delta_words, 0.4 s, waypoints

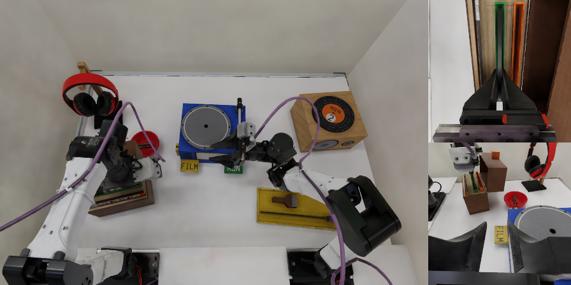R 12 696 278, -100 -5 8, 8 0 100, 36. L -279 731 185, -1 100 -1, -24 1 97, 5. Camera 887, 2 91 41, 100 -2 0

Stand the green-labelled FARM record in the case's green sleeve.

R away 1 cw 1 close 1 L down 12 tipright 1 close 5
